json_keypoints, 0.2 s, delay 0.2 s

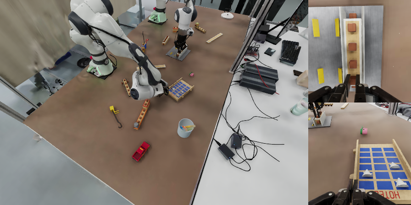R 583 -477 38, 24 81 -54, 96 -29 1, 5. L 489 -23 54, -2 -2 -100, 100 -9 -1, 14. Camera 850 -1135 850, -29 50 -82, 87 49 -1
{"right": {"points": [553.8, -573.5, 102.2, 571.0, -473.0, 37.7, 595.4, -480.3, 37.9]}, "left": {"points": [491.0, -20.4, 174.4, 505.7, -24.8, 54.3, 472.4, -21.8, 54.7]}}

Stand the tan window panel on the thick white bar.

{"right": {"points": [557.9, -555.4, 143.8, 573.5, -467.2, 63.3, 593.0, -472.9, 63.3]}, "left": {"points": [491.0, -21.0, 174.4, 499.0, -24.9, 54.3, 479.1, -23.0, 54.6]}}
